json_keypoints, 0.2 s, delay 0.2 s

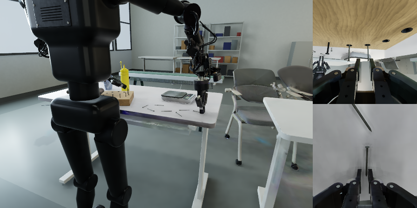R 326 -456 14, -1 -12 -99, 99 -11 0, 14. L 369 54 89, 48 -69 -55, 82 57 0, 20. Camera -575 -596 339, 87 39 -31, 41 -91 0
{"right": {"points": [326.9, -441.8, 132.9, 308.7, -453.9, 13.7, 342.3, -457.5, 13.7]}, "left": {"points": [311.2, 136.8, 155.2, 384.8, 65.8, 89.3, 352.2, 43.0, 89.4]}}

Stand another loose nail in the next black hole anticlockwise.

{"right": {"points": [327.6, -442.6, 132.6, 316.5, -455.7, 13.4, 336.4, -457.9, 13.5]}, "left": {"points": [290.6, 139.6, 205.1, 365.6, 70.7, 138.5, 336.6, 43.7, 146.0]}}
